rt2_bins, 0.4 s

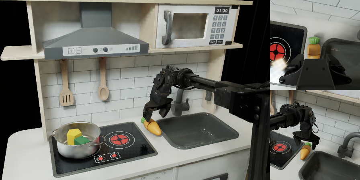R 386 -12 121, 33 2 -94, 11 -99 1, 50. Camera -193 340 476, 83 -40 -38, -42 -91 3

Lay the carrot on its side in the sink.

0 135 133 101 128 128 128 0
